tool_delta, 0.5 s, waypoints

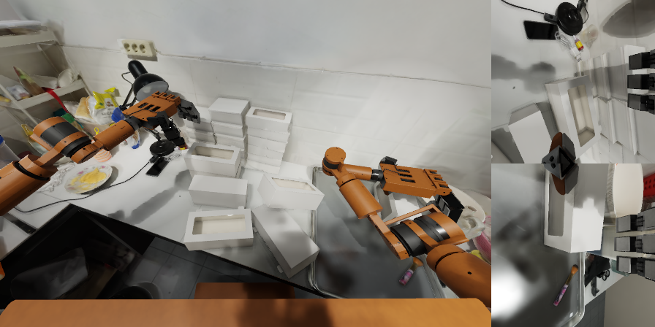R 615 558 380, 9 100 2, -28 1 96, 90, tips -131 -40 141, -195 -141 125, -171 -172 123, -147 -199 110. L -258 397 562, 9 99 -8, -34 10 93, 114, tips -131 41 142, -207 171 113, -183 201 110, -152 225 99. Base. Head 0 45. Camera 708, 0 70 72, 100 0 0

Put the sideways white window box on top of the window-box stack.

R502499545500500500499t501500500i500500500m501501500r501501500 L500500500500500500499t500500500i500500500m500500500r500500500 B500500500
